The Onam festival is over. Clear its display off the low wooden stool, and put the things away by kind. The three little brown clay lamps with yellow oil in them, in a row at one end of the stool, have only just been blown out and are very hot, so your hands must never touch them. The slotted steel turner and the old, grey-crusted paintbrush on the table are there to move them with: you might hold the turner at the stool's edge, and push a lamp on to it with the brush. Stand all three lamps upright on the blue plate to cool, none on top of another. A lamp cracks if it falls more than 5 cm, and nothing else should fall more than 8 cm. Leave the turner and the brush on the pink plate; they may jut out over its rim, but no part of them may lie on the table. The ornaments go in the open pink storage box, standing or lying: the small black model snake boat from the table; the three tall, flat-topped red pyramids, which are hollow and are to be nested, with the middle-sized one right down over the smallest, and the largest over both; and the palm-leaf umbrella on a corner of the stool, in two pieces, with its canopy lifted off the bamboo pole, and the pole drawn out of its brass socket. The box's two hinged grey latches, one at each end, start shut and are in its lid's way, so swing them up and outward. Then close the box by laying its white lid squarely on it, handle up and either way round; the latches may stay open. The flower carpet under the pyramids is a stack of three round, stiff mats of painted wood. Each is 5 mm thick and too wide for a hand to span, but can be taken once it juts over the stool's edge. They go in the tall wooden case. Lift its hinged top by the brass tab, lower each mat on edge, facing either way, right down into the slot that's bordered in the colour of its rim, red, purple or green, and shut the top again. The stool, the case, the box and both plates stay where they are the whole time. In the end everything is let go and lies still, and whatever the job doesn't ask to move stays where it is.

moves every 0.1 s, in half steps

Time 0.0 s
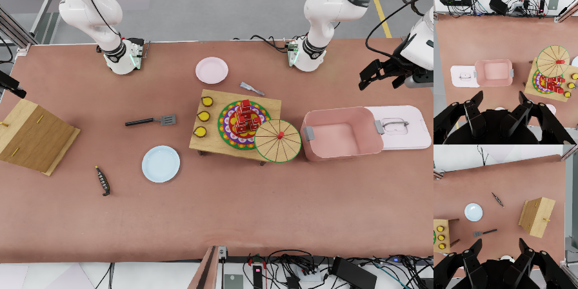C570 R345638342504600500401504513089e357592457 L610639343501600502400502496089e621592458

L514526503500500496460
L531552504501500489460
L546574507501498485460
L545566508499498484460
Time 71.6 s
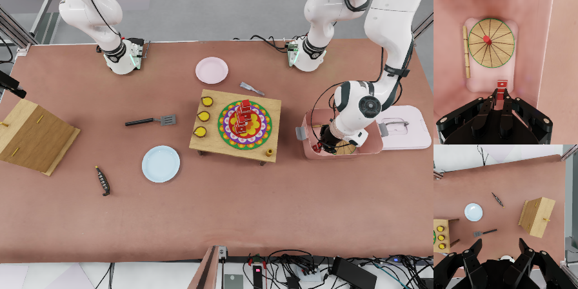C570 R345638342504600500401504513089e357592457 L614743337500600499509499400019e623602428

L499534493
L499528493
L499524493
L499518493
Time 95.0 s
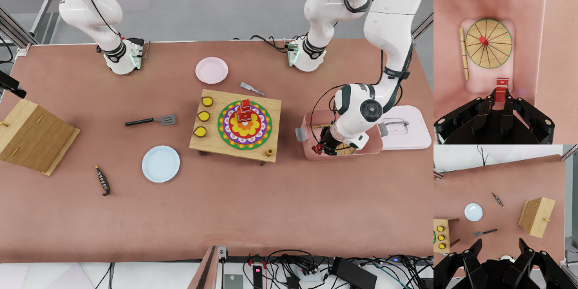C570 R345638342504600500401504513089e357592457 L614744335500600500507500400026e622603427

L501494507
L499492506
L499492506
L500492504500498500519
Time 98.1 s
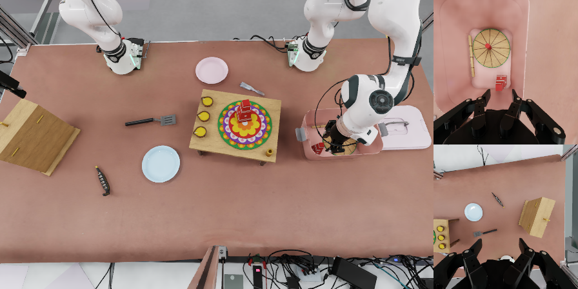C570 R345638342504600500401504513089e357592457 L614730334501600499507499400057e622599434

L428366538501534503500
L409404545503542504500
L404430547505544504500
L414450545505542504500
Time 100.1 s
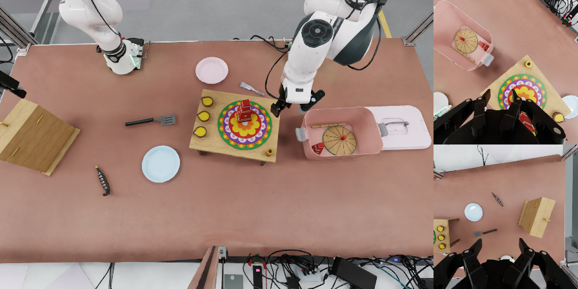C570 R345638342504600500401504513089e357592457 L555688353503600497421500438057e613593456

L409456545508542506500
L411462541508540506500
L407470541508542506500
L406476537509542504500
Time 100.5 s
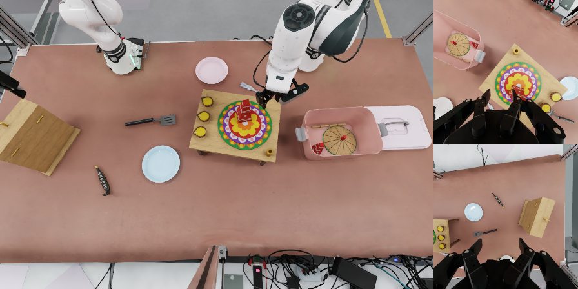C570 R345638342504600500401504513089e357592457 L543683358502600495411499454057e612593457

L410484534511540505500
L432488525510530503500
L441492520510526503500
L450494516510524503500
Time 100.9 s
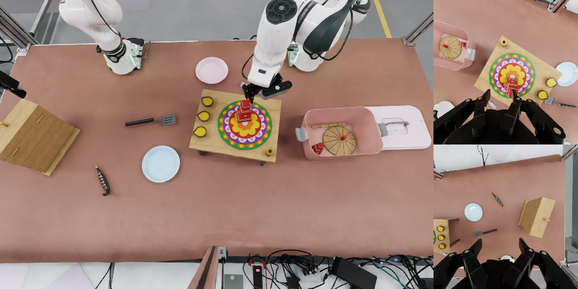C570 R345638342504600500401504513089e357592457 L533681362500600496406499467057e610594455

L455492516508524502500
L459492516508522502500
L464492514506520501500
L470492512506518501500
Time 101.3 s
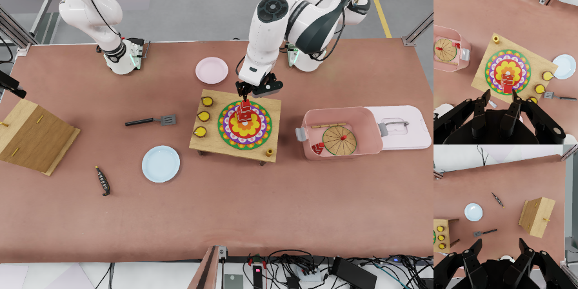C570 R345638342504600500401504513089e357592457 L528681364499600497403499474057e609594453

L472492511507516499500
L475492510507516499500
L476492508505514498500
L479494507505514498500
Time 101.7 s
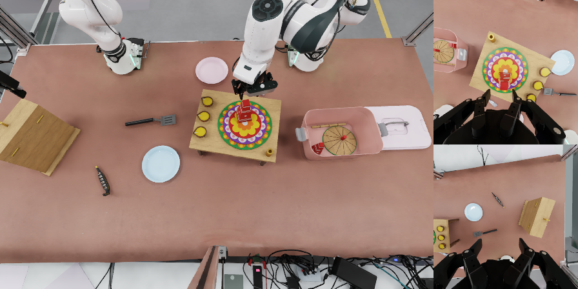C570 R345638342504600500401504513089e357592457 L525681365499600498402499479057e608594452

L485494504505512498500
L492494503505510498500
L496494500505508498500
L497494501503508499500
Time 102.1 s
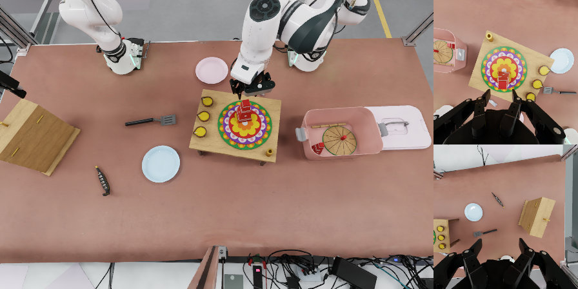C570 R345638342504600500401504513089e357592457 L523681365499600498402499480057e607595451

L497494501503508499500
L497494501503506499500
L497496501
hold
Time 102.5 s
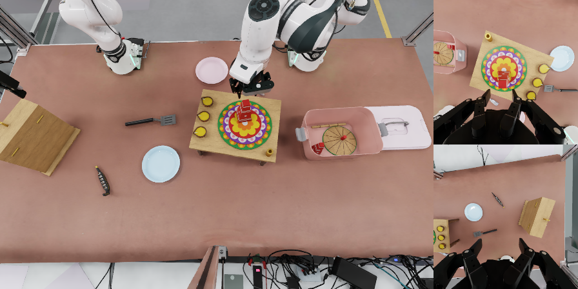C570 R345638342504600500401504513089e357592457 L523680366500600500401500483057e607595450

hold
hold
hold
hold
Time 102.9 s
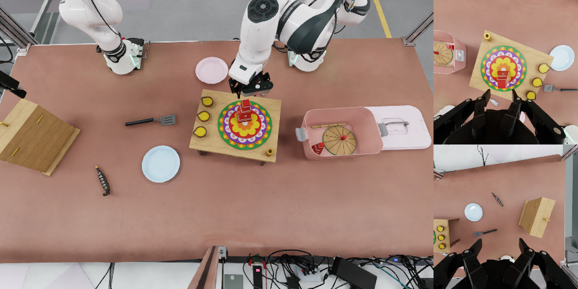C570 R345638342504600500401504513089e357592457 L523681365500600500401500483057e607595450

hold
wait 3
L504522495
L504540491
L503554488
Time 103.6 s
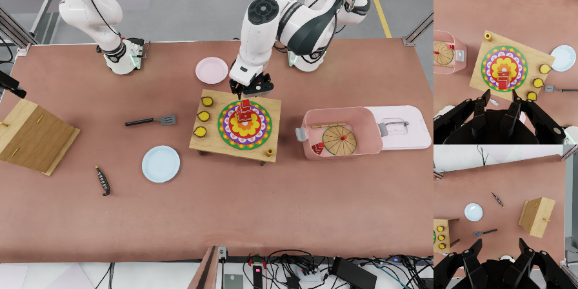C570 R345638342504600500401504513089e357592457 L524682365500600500401500483057e607595449

L502560487
L499556488
L498546490
L499530493
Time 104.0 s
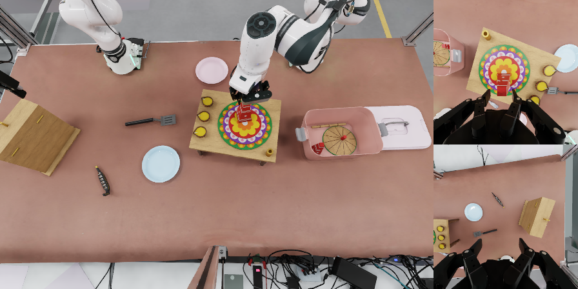C570 R345638342504600500401504513089e357592457 L524689364500600501401501483057e606596447

L500524496
L500522496
L502524496
L501528498
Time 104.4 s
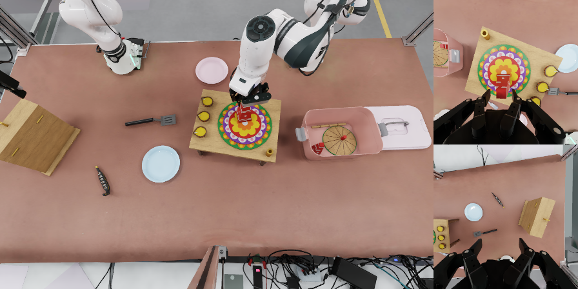C570 R345638342504600500401504513089e357592457 L524691363500600501401501483057e606596446

L501530498
L499524497
L499518497
L499512497
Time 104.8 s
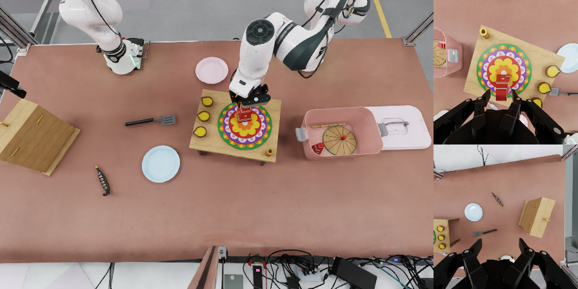C570 R345638342504600500401504513089e357592457 L524694363500600501401501484057e606597446

L499510497
L499510497
L499510497
L501508498
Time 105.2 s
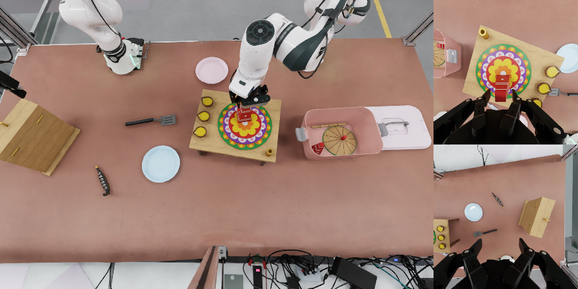C570 R345638342504600500401504513089e357592457 L523694363500600500401500484057e606597445

L503506499
hold
hold
L503496499
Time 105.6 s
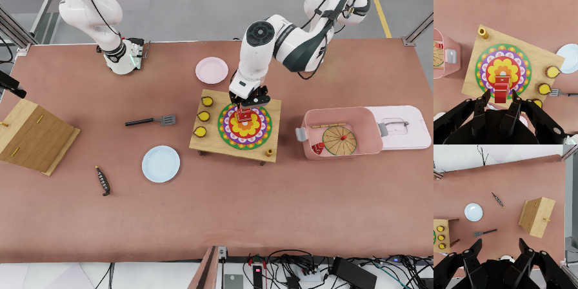C570 R345638342504600500401504513089e357592457 L524695363499600500401499484057e606597446

L502496501
L502496501
L501496503
L501496503
L501496503
L501496503
L501496503
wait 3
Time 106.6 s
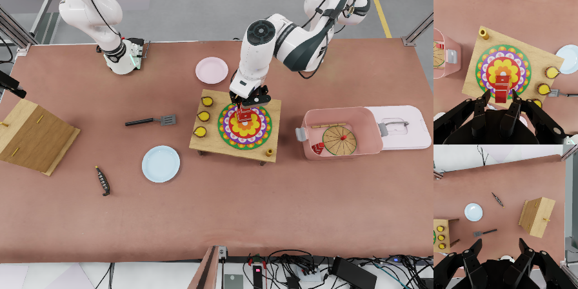C570 R345638342504600500401504513089e357592457 L524695363499600500401499483057e606596446

hold
hold
hold
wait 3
L500500500500502500460
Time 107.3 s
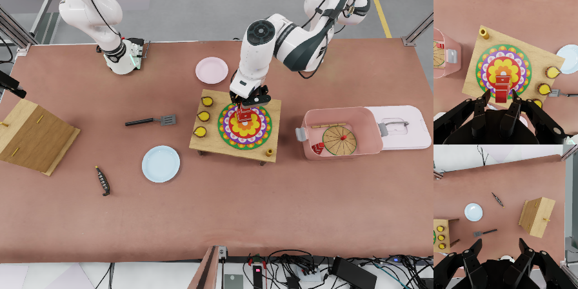C570 R345638342504600500401504513089e357592457 L524695363500600500401500483057e606596446

L500500500500502500460
L500500500500502500460
L500500500500502500460
L500500500500502500469
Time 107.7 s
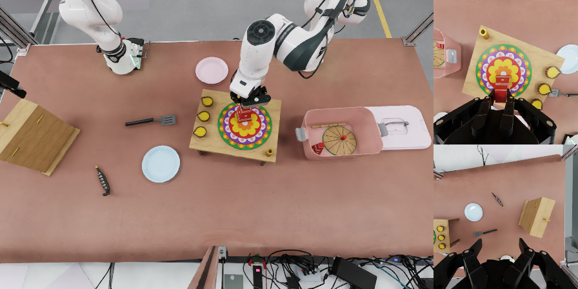C570 R345638342504600500401504513089e357592457 L524695363500600500401500483031e606596446

L500500500500502500469
L500500500500502500469
hold
hold
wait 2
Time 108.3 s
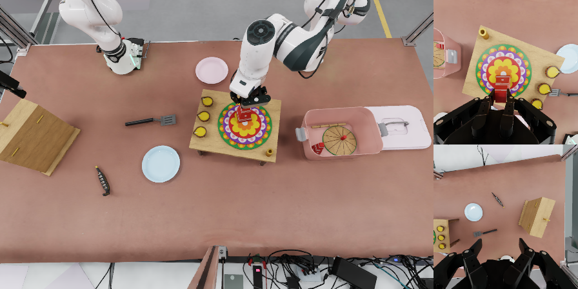C570 R345638342504600500401504513089e357592457 L524695363500600500401500484031e606596446

hold
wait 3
L503458499
L505414498
L535414488
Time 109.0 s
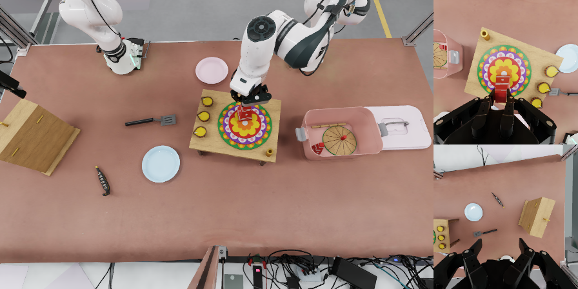C570 R345638342504600500401504513089e357592457 L525691363500600499401500485031e606596447

L560430478
L570460476504500502490
L579488474505502503490
L582506478506502505490
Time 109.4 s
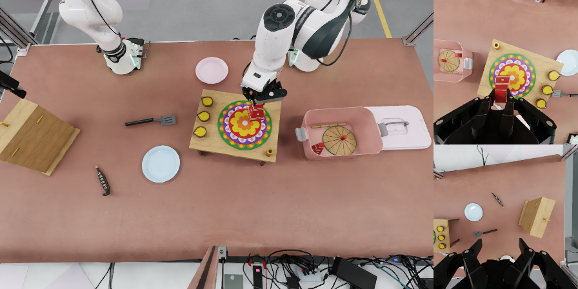C570 R345638342504600500401504513089e357592457 L536683358503600497401502486031e609594452

L583514480506500505490
L558510490505500507490
L555508491505500509490
L557506488504500511490
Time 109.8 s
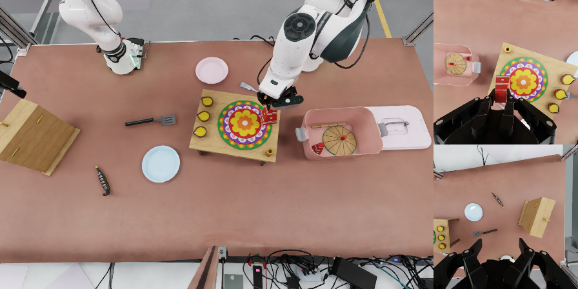C570 R345638342504600500401504513089e357592457 L548685355504600499401504488031e612594453

L567508481504500511490
L552506485502498510490
L554506484502498510490
L555506482502500510490
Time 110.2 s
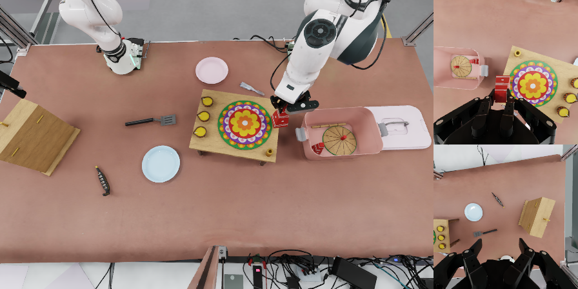C570 R345638342504600500401504513089e357592457 L560686352504600499401504489031e614593455

L565508481502500510490
L550506484502498510490
L553506482501498512490
L556506481501500512490
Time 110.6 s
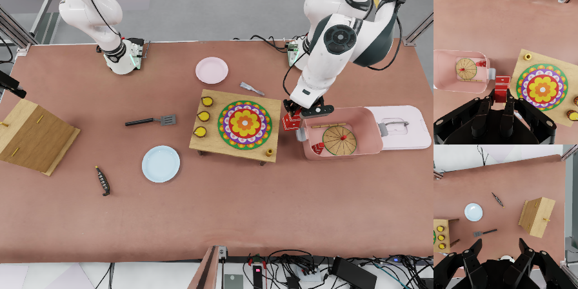C570 R345638342504600500401504513089e357592457 L570687349504600500401504489031e615593456

L565508476501500512490
L549506482500500509490
L552506481500498509490
L553506479500500509490
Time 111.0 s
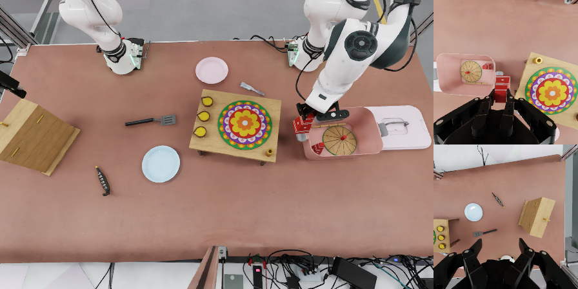C570 R345638342504600500401504513089e357592457 L582689345504600500401504491031e617593456

L566508474500500509490
L551506478500500509490
L556508476500500509490
L558508473498500508490
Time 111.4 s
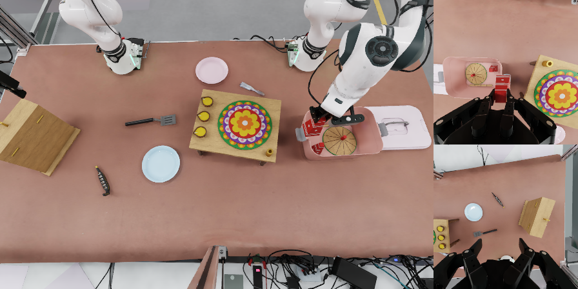C570 R345638342504600500401504513089e357592457 L593690343503600500400503492031e619593456

L569510469498500508490
L551508474498500508490
L556514472498500508490
L558518468499500506490
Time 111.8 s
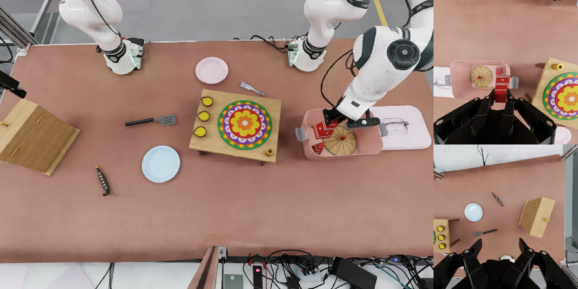C570 R345638342504600500401504513089e357592457 L603690340502600500400502493031e620593455

L564522464499500506490
L557546465501500507490
L546572465501500507490
L523570471
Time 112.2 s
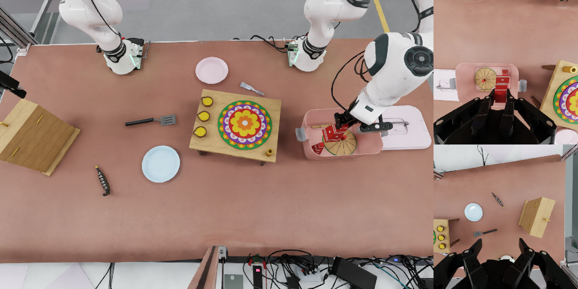C570 R345638342504600500401504513089e357592457 L614695338502600500400502494031e621593453

L503584475
L493590479
L489584481
L490590484
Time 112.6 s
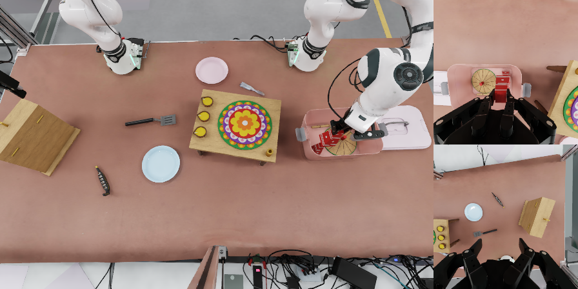C570 R345638342504600500401504513089e357592457 L614706337501600500400501494031e621594448

L492594485
L492596485
L494600486
L494596484
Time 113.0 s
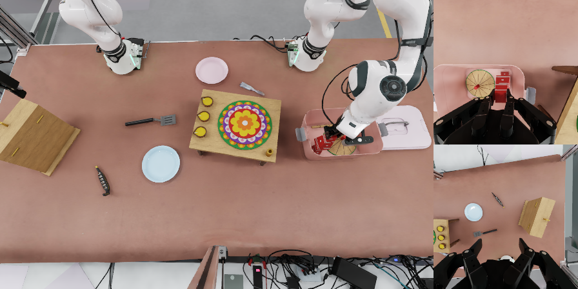C570 R345638342504600500401504513089e357592457 L614717337501600500400501494031e621596443

L494588484
L496574485
L497562483
L499550484
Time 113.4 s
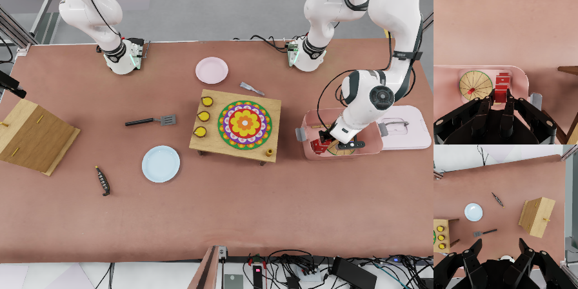C570 R345638342504600500401504513089e357592457 L613729337500600500400500494031e621598437

L499542484
L500538487
L500532487
L502530487
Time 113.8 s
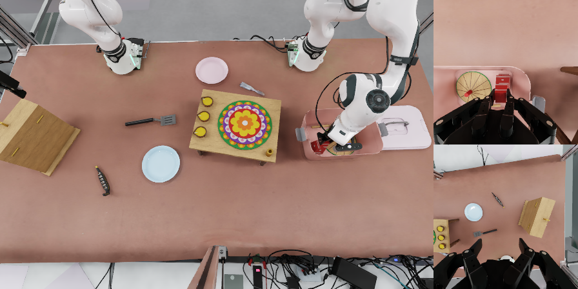C570 R345638342504600500401504513089e357592457 L613733336500600500400500495031e621599434

L502530487
L502532487
L502534487
L502528487
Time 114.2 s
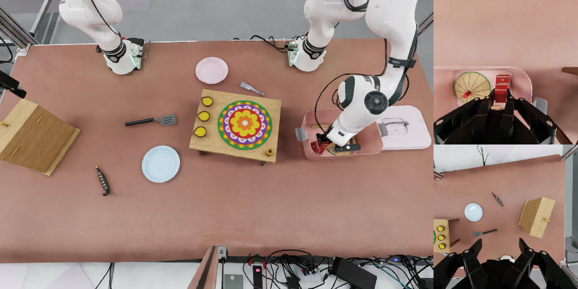C570 R345638342504600500401504513089e357592457 L613735336500600500400500495031e621600433

L502524487
L502518487
L502514487
L502514487
L502514487
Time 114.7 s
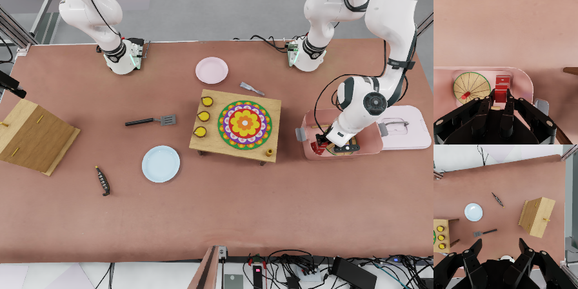C570 R345638342504600500401504513089e357592457 L613736336500600500400500494031e621600432

L501514489
L500510491
L497506492
L495500491
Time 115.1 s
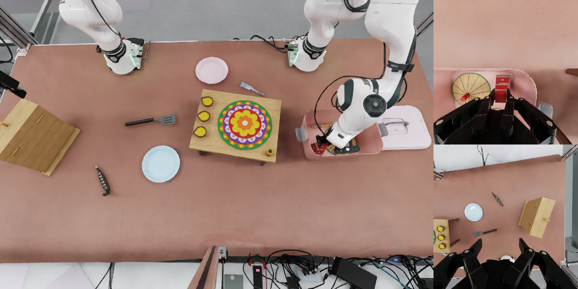C570 R345638342504600500401504513089e357592457 L614738335500600500400500494031e621601431

L494496495
L495496497
L495496502
L498498504
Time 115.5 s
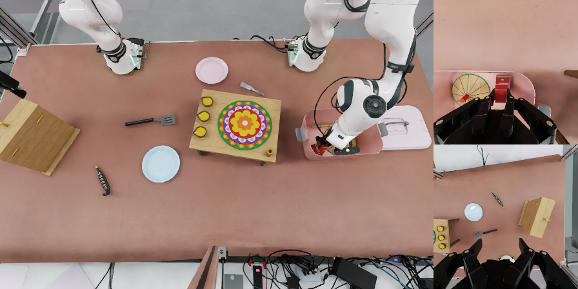C570 R345638342504600500401504513089e357592457 L613738334499600499400499493031e621601430

L500498504
L500498504
L500498504
L500498504
L500498504
L498498504
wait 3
L499498502500500500519
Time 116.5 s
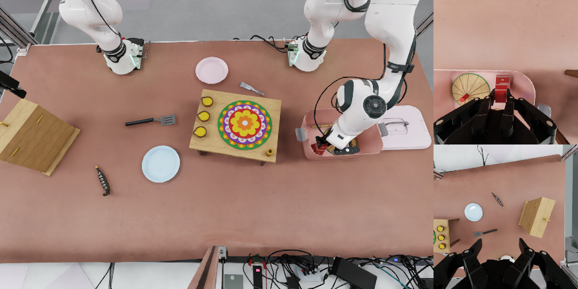C570 R345638342504600500401504513089e357592457 L613738335499600500400499493031e621601430

L499498502500500500519
L499498502500500500519
L499498502500500500514
hold
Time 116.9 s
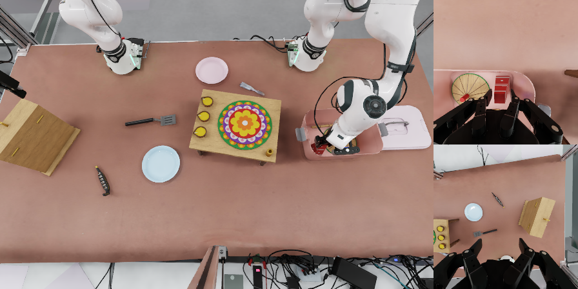C570 R345638342504600500401504513089e357592457 L613738335499600500400499493050e621601430

hold
hold
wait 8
L499452502500500500486
L499406502500500500486
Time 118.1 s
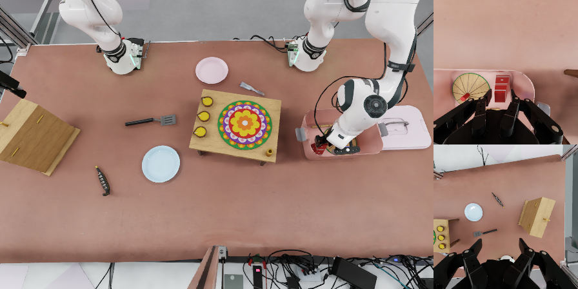C570 R345638342504600500401504513089e357592457 L613736335499600501400499493044e621600432

L492380512498506499486
L484372519497514501500
L470404543497528501500
L459440562498540504500
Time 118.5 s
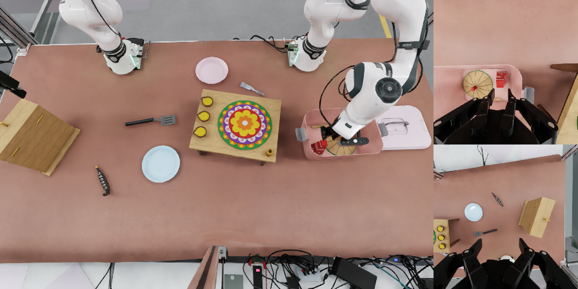C570 R345638342504600500401504513089e357592457 L611718338500600500400500500037e621596443

L451474578500550504500
L447492586500554504500
L464500565501540503500
L463496562498540504500
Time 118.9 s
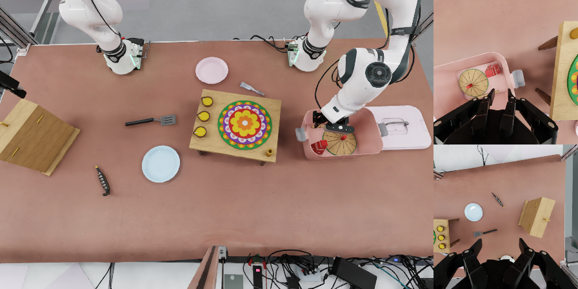C570 R345638342504600500401504513089e357592457 L603716349498600502403498522037e620593453

L460492563498544504500
L469492550498538504500
L463490558498540504500
L460488565498544504500
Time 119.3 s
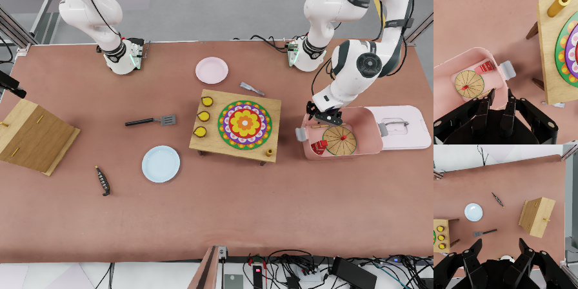C570 R345638342504600500401504513089e357592457 L597715357497600503409496540037e620592460

L468490551498536504500
L462488559496540505500
L460486565496546505500
L468488551497536505500
